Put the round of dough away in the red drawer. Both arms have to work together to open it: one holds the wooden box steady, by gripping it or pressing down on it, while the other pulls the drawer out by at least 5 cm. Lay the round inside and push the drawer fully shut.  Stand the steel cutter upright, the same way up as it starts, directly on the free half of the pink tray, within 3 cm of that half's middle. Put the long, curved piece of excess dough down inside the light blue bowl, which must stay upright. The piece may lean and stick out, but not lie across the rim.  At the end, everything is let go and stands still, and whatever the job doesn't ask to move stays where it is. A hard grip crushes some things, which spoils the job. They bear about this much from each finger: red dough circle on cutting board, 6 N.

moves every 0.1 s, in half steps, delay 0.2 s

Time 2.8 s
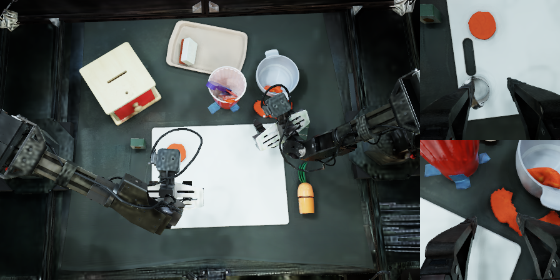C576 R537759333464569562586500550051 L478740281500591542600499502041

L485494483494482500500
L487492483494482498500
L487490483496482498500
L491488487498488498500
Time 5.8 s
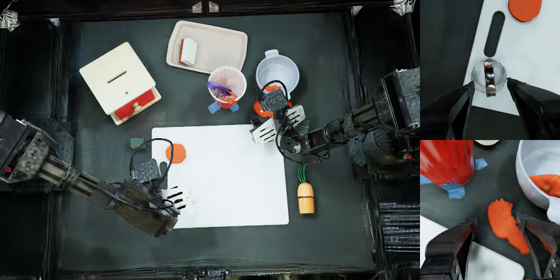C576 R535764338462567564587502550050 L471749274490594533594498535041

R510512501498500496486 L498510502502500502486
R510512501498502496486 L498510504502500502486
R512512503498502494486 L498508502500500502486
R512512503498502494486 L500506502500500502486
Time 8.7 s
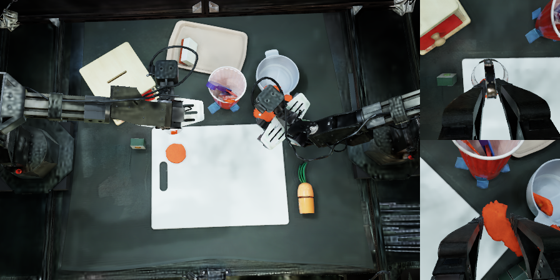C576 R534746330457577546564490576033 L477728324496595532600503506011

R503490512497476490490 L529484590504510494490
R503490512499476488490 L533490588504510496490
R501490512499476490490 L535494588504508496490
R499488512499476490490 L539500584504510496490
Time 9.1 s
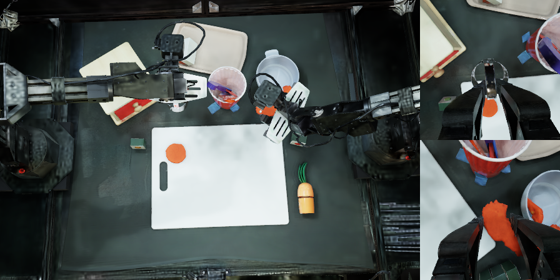C576 R536745333458582538547484587033 L481726340499594534600502498011

R497484514498476492490 L543506583504510496490
R495484514498476492490 L547508583504510494490
R491480514500476494490 L550512579504510494490
R491478514500476494490 L554516575502510494490
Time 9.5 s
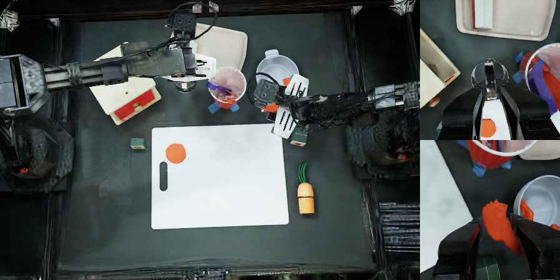C576 R539745335461586532531480593033 L486729353501594535600502492011

R489478513502476494490 L554516571502508494490
R491478518502478494490 L556518567502508494490
R491480518504476494490 L558518567502508494490
R491482520504476494490 L558520567500508494490
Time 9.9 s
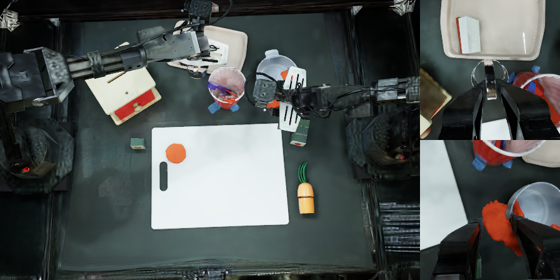C576 R540744337463589528515476596033 L493734363503594535599502486011

R493484524506476494490 L560518566500508494490
R492486528506476494490 L558518567502508494490
R492488528506476494490 L555514563502508494490
R496492534508472492490 L551512559502508494490
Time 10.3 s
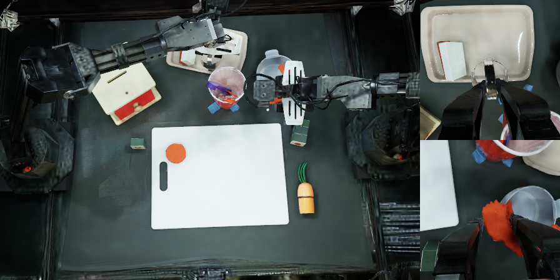C576 R542744341466591525497472596033 L502741373504594534598502481011

R498494538512470493490 L547506555502506494490
R494494530508480496490 L532496540502502494490
R494492532510478497490 L519484525504500494490
R494494534512472495490 L511478515504500494490
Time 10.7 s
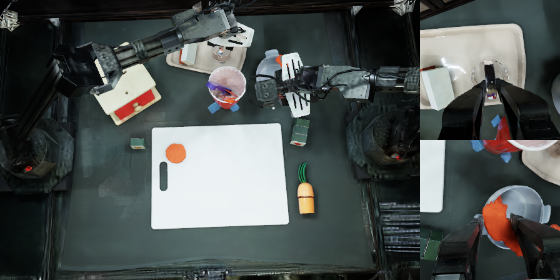C576 R544744346469592524478468592033 L509747382506594533597502476011

R492492530510478499490 L509476511504500494490
R492492528510482501490 L510476509504502494490
R491492526510482501490 L507476510502500494490
R493494526510484501490 L508478508502500494490
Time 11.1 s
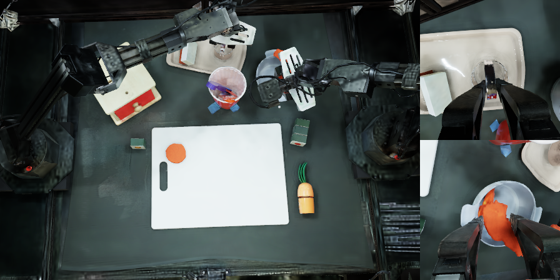C576 R545745350470592525462464585033 L510747383506594533597502476011

R495496524508486500490 L504484506
R495496516506490500490 L502488504
R497498514506490500490 L500488504
R497498516506488500490 L500490502
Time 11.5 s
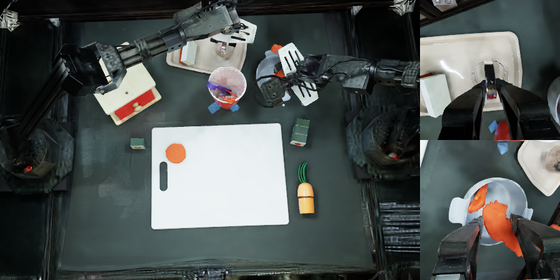C576 R546745354469591527453461579033 L511746384507594534597501476011

R499500520506488500490 L502490500
R499500514504492500490 L502492500
R496498508 L500494500
R494498502
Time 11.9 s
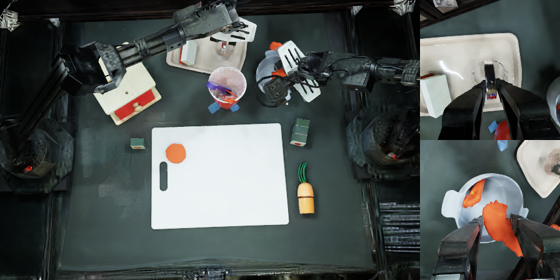C576 R546745356468591528447459574033 L511745384508594534597500476011

R494498502
R494498502
R494498502
R494498502
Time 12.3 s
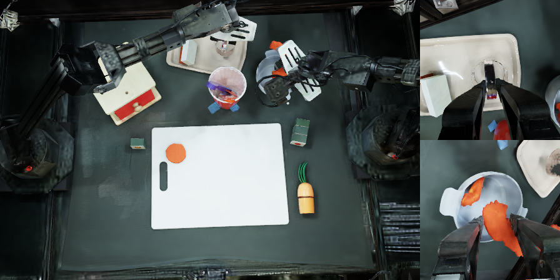C576 R546745356468591528446459574033 L511745384508594534597500476011

R496498502
R496496502
R498496502
hold
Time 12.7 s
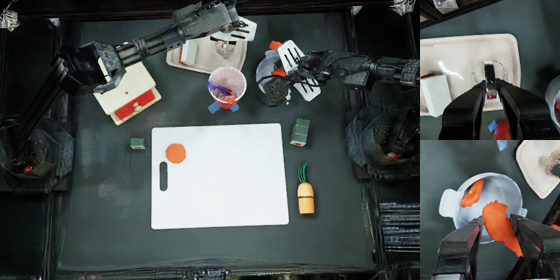C576 R546745356468590528446458574033 L511745384508594534597500476011

hold
R502504504502498496490 L502514496
R504508508505494490490 L504526492
R507516512507488482490 L503534490
R509520517509482476490 L503534490
R507520516509482478490 L500534492
R505520514509484480490 L501536490
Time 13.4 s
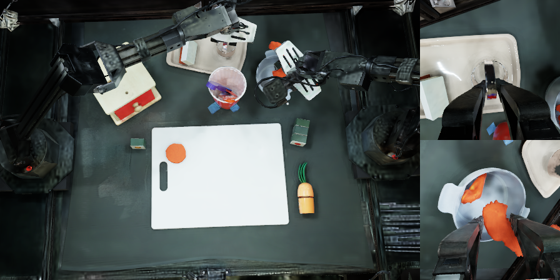C576 R547747358473592529440461570033 L512747384509593534597499477011

R504524508507486484490 L501532490
R500528504507490488490 L499528490
R496528502504492492490 L499526490
R494530496504492496490 L499526490500502506490
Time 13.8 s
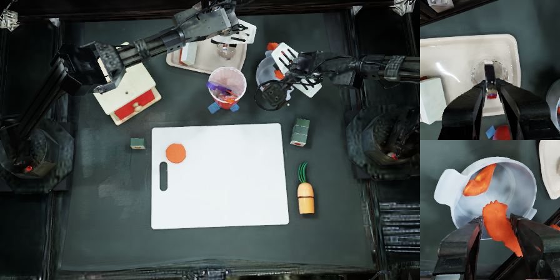C576 R549752360481593531431465563033 L512748384510593535597498477011

R496520494502494498490 L499524490500502506490
R496510492 L499524490
R500506492500498498514 L499522490498502504526
R503506490500498498507 L500514494500500502526
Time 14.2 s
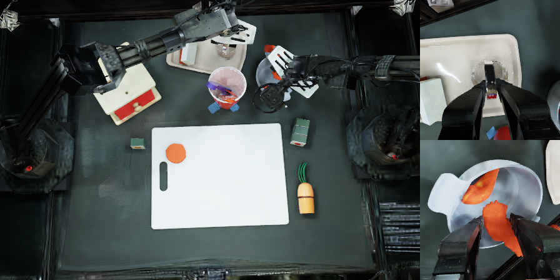C576 R548755361482593532428465561033 L512749384510593535597499476011

R503504490 L500508498500500502520
R503504490 L500506498
R500502492
R502502496
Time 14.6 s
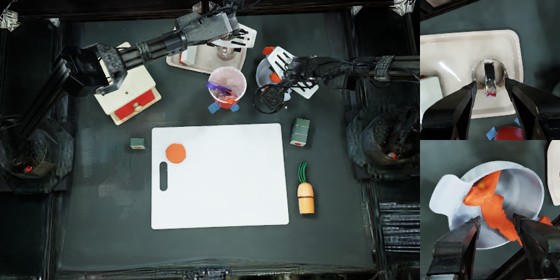C576 R548756361482593533428465560040 L512752383508594534597500476035

hold
R502476496 L498474500
R503454490 L498448498
R495440490498500500493 L475438489504498496509
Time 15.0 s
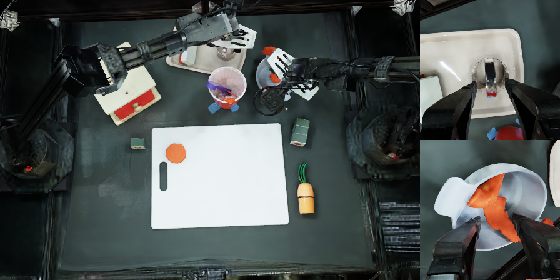C576 R549756360483593532428466560040 L511752383508594534597501476035

R484436491496500504493 L455434479506496492509
R478438493496500506486 L444438471508494492506
R456444498489502509486 L434452468508492494500
R436450502485504513486 L430460466508494494500
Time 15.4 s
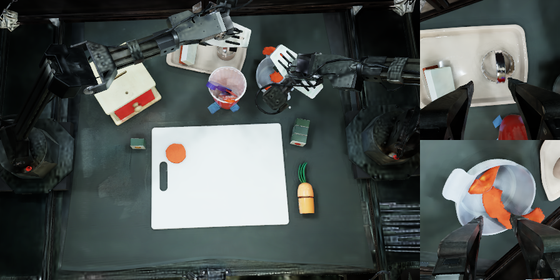C576 R549747358483594531428467561031 L506745380507593536598501478043

R423454508481506515487 L428464466508494494500
R447468509485506511489 L449474477506496496500
R445470511485508511491 L449476475506496496500
R435466512483508515494 L440478469508494498500
